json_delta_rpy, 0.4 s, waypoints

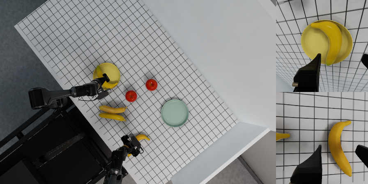R 217 -208 66, 38 -6 -92, 0 -100 7, 84. L 282 229 86, 18 17 -97, -98 13 -16, 99. Camera 403 -13 1368, 2 3 -100, 79 -62 0

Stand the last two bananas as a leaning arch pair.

{"right": {"position": {"x": 18.7, "y": 7.5, "z": 12.3}, "rotation": {"roll": -6.6, "pitch": 3.8, "yaw": -15.3}, "grip": 1.00}, "left": {"position": {"x": 0.0, "y": -0.1, "z": -0.1}, "rotation": {"roll": 0.0, "pitch": 0.0, "yaw": -0.1}, "grip": 1.00}}
